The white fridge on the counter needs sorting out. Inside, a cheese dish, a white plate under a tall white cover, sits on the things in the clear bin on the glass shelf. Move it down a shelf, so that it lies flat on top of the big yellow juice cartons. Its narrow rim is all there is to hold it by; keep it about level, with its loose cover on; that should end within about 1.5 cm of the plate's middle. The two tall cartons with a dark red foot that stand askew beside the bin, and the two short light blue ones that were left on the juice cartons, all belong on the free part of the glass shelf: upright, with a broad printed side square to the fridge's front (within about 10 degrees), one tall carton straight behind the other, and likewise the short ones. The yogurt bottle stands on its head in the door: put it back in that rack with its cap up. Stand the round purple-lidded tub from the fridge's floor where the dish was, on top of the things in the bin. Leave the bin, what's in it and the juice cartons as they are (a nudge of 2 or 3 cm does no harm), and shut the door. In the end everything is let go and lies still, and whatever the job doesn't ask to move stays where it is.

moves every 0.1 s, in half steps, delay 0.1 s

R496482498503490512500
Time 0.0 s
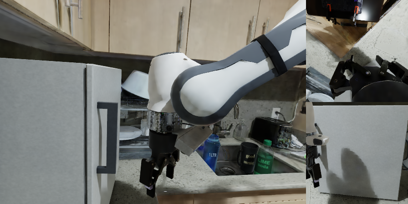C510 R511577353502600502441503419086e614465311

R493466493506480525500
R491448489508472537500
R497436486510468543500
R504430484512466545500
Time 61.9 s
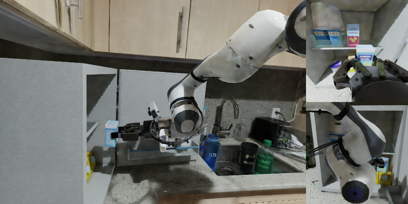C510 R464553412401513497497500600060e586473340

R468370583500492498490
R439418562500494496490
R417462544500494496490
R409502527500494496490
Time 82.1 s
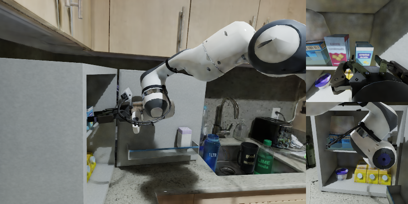C510 R439547422401515495494496600080e575481351

R591478473538490498505
R589478459547488497505
R578476441555486497505
R569474429557486498500
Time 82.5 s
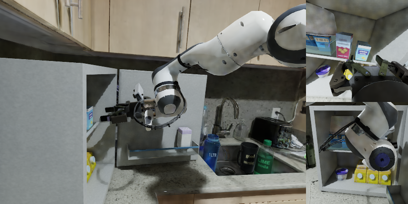C510 R451544419401517495492477597086e583475345

R559472415559484498500
R549474408561484496500
R542476404561484496500
R538478403561486494500
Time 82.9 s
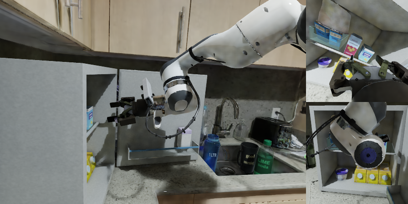C510 R458539408402517494486452587087e591470337

R536480405563486494500
R533480409563488494500
R529480410563488496500
R525482412563488496500
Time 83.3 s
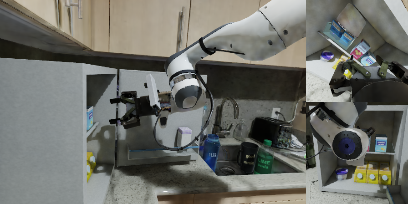C510 R462535395402520492480430569087e599467329

R519482413562488498500
R515484415562488498500
R509486414562488500500
R504486416562488500500
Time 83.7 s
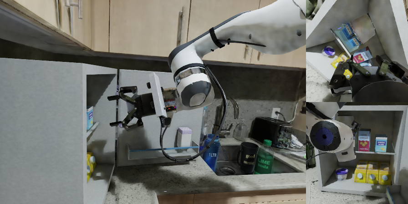C510 R464532382403522492476414545087e606465321

R500488422558490500500
R499490432552492499500
R498492443546492499500
R498494464534494499500
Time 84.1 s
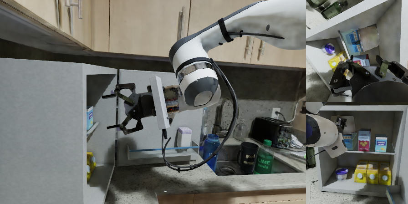C510 R464531370403524492475406522087e610465316

R497496474530496499500
R496498478526498499500
R494498477526498499500
R494496477524496498500
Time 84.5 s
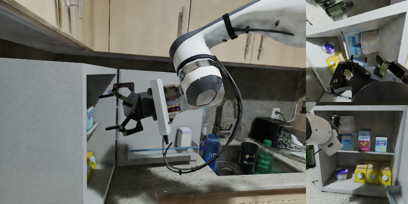C510 R464530366403524492475404512087e612465314

R494496477522496498500
R496496481522498500500
R496496481522498500500
R496498483520498500500
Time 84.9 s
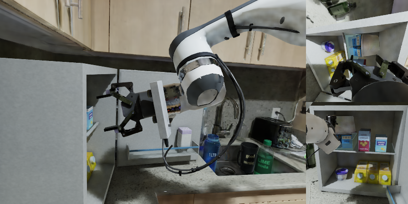C510 R463530363403524492475403504087e613465313

R495498487516498498500
R497498494512500497500
R496498498510500499500
R496498500510500499500
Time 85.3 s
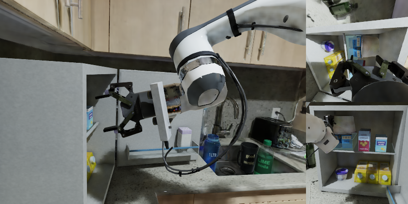C510 R463530362403525492475403502087e613465313

R496500500510500499500
R496500500510500499500
R496498500508500499500
R496496502
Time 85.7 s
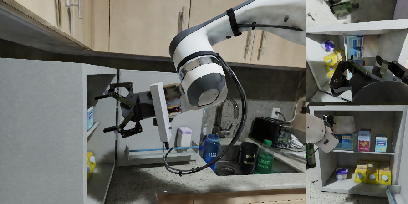C510 R463530361404526493475403498087e613465312

R496496504
R495496508
R495496508
R495496506
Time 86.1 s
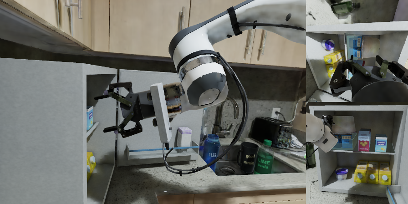C510 R463530362404526493474403497087e613465312

R496498504
R496500502
R496502500
R496502500
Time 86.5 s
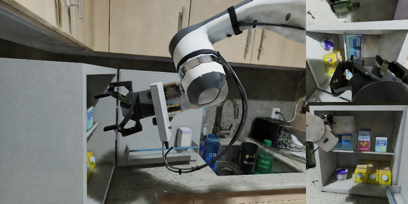C510 R463529362404525493475403497087e613465312

R496502500
R498504502
R498504502
R474510499498500500472
R450516497498500500472
R432522495498500500460
R420526498500500498460
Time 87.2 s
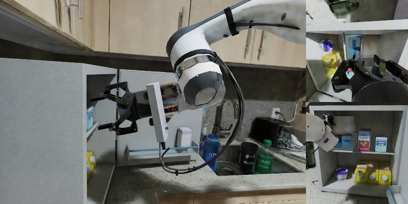C510 R459530361403525493475403498063e610465314

R422526500500502498463
R427524503502502498473
R447516503502500498483
R455512504502500498490
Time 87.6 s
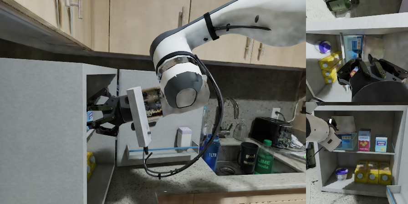C510 R449534360404525493475403499026e601466319

R462508502
R468506501
R470506499
R474508497
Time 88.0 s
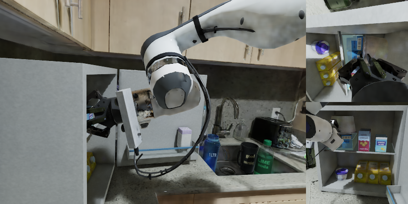C510 R445534361404526493474403499023e597466322

R480506498
R488504497
R492502497
R496500496
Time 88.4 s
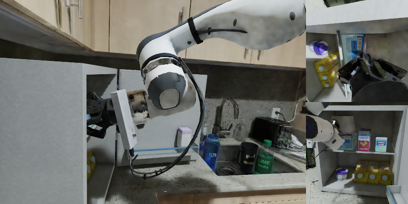C510 R443535361404526493474403499023e595467323

R496500496
R498500496502500500476
R498500496502500500476
R498502496502500500479
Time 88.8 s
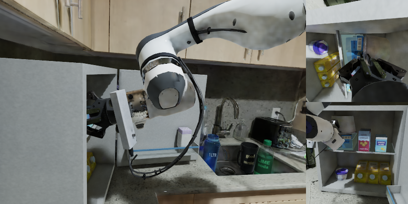C510 R442535360404525494475403499010e595467323

R500502498500500500490
R500504500500500500493
R502504500500500500493
R502504500500500500493
hold
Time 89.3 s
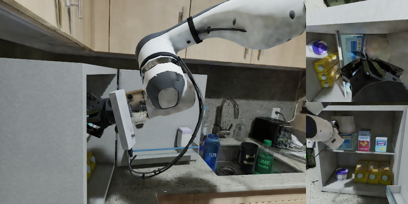C510 R442535360403525494475403498006e595467323

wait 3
R502496500
R502490500
R502484500
R502478500
R502478500
R502478500
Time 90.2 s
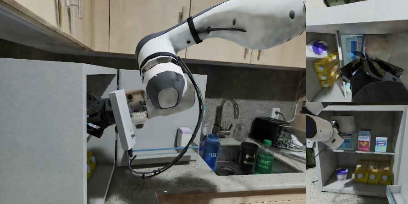C510 R442535360403526494475403498006e595467323

R502478500
R502478500
R502478500
R502478500
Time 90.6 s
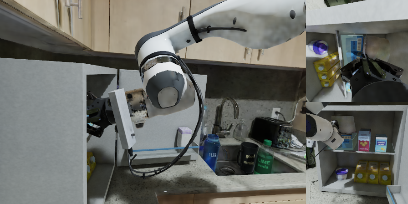C510 R442535360404527494474404498006e595467323

R502478500
R500480498
R500484498
R500490500
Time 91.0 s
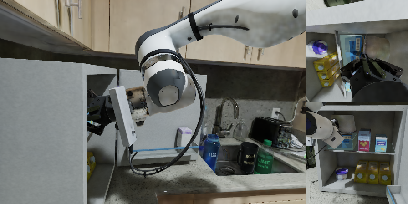C510 R442533360404526494474403498006e595467322

R500496500
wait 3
R527500507
R555498514
R585498517
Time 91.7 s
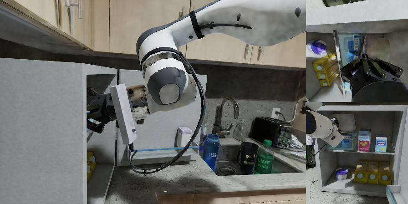C510 R443532362404526495474403498006e598466321

R605496515
R600496508
R604496502
R609496499
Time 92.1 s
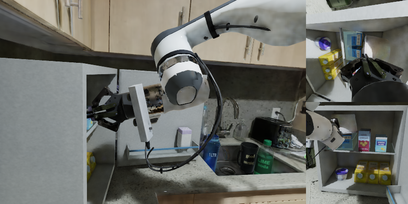C510 R455531365404526495474403498006e605465317

R601498498
R606498501
R608498503
R610498503
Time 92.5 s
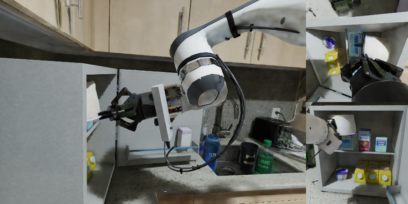C510 R468531367404527495473404498006e615465312

R612500505
R614502505
R614504507
R588502503
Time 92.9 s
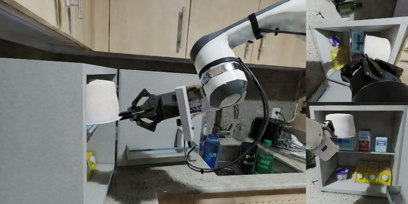C510 R482532369404527495473404498006e625467306

R573522511
R558544520500502502493
R553564531
R538580540502504502493
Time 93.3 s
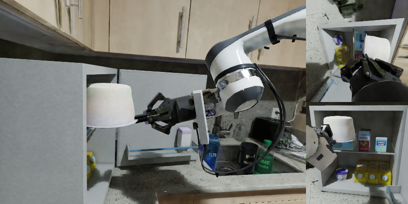C510 R492536372404527496473404500006e629468304

R523586547
R507590551502506504493
R498570544502506504493
R493572546502506504493
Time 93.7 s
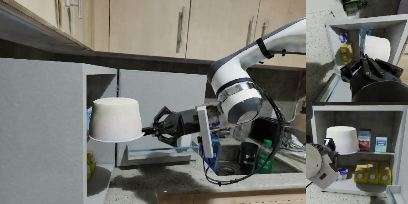C510 R495548377404527497473404500006e625467308

R493572550502506504493
R492578558504508504493
R491562553504506504493
R488566555504508504493
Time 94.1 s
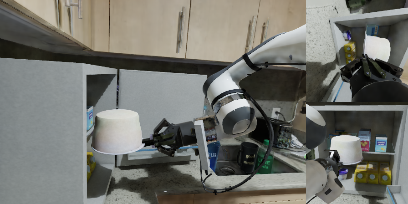C510 R496559382404528499472404501006e617465314

R486570559504508504493
R486580563504508504493
R489566553504506504493
R488572555504508504493
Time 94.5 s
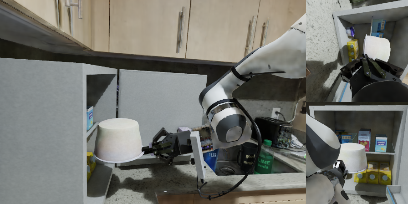C510 R496569387404528502472404502006e609465323

R488578557504508504493
R490584561504508504493
R491570553504506504493
R482574557504508504493
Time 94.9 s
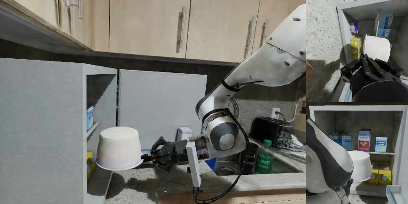C510 R495579393404528504473404502006e601467332

R474576558504508504493
R468574555504508504493
R447562551504506504493
R427546547504506502493
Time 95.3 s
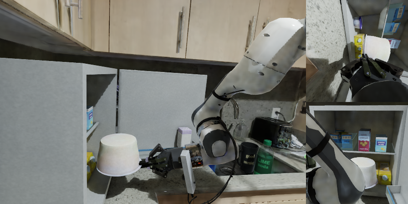C510 R492588399404527507473404503006e592471340

R406528539
R393514527
R386514519
R388516515
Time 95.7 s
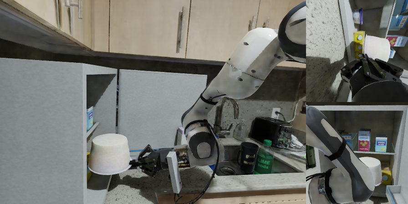C510 R479589404404525508475403502006e585475346

R408518513
R410522513
R408522513
R416522512
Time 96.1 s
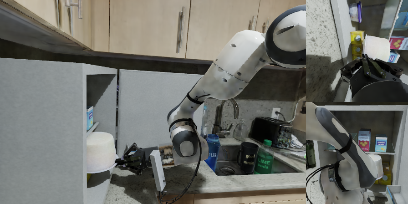C510 R467588405404525508475403501006e578479348

R408522511
R404522511
R413522509
R417522510
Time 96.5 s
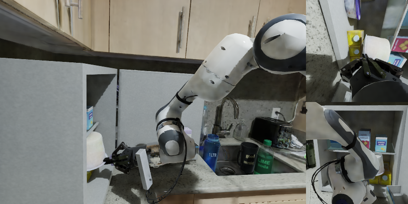C510 R455588405404525508475403501006e573482349

R425524509
R431522509
R439522510
R449522509
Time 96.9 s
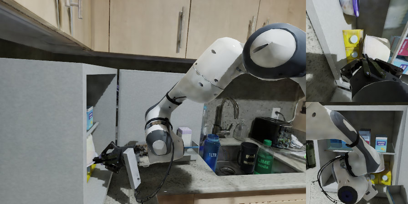C510 R445589406404525507475403501006e568486350

R459526506
R467528505
R472530503
R476530504
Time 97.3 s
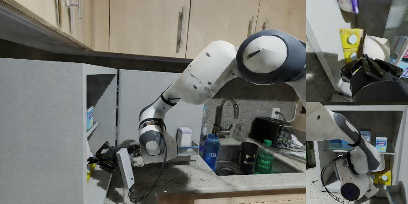C510 R441590406404525507475403501006e565489351

R478532502
R480534502
R484530500
R488526501
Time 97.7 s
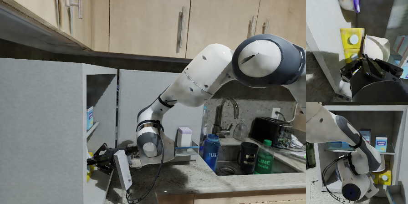C510 R439592407404525507475403501006e564491352

R490522501
R492518501
R492516499
R492514499500502500514
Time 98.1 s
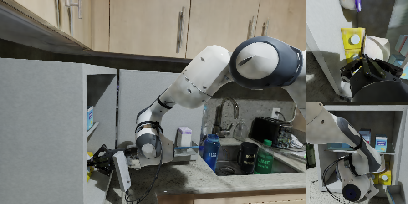C510 R439593407404526508474403502006e563491352

R494512499500502500513
R498506502502500500513
R502508500
R506512501
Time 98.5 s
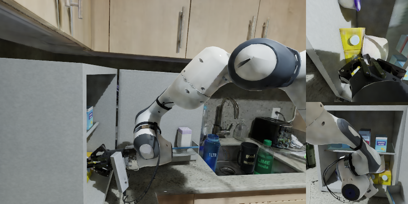C510 R437593407404525509475403502019e562492353

R506512499
R506510499
R506508499
R506508499
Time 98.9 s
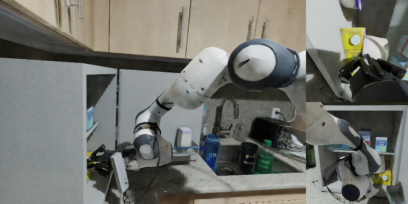C510 R437594407404525509475403502019e562492353

R506508499
R506508499
R506508499
R506506499
R506506499
R504506498
R504506498
R504506498
R504504498
R504504498
R504504498
R504504498
R504504498
R502502498
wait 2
R526494497
R551486493
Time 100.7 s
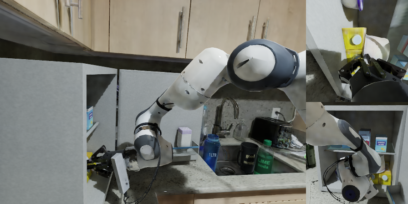C510 R438595407404526509474403502019e563492353

R570474485484494500513
R583454478470490503513
R586448468457488504522
R576436461449488507513
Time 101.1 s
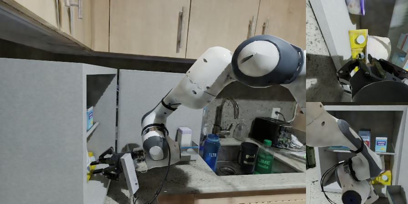C510 R449597406404529502471405511033e567489354

R555434449445490509521
R540438442443492508511
R523448432443498506516
R511456429443500504509
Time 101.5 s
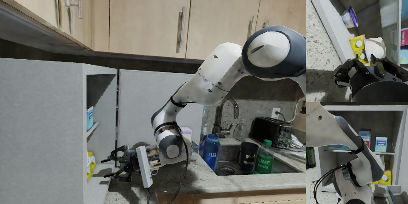C510 R458595400404527491471411535053e572485354

R503462426441502502514
R501464428441504502507
R499466432441506502512
R498466436441506502506
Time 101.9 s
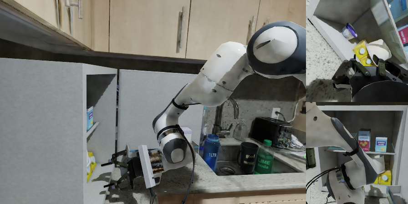C510 R459596389405526485470425559069e573484353

R496466439441508502511
R496466441441510502506
R490470443441512502510
R483472444441512502506
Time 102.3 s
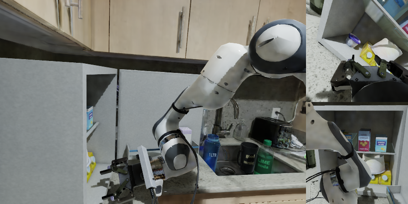C510 R460599379405524480470445578080e573484353

R475478445441514502506
R467484446441514502500
R459492452446514501500
R454498459450512501500
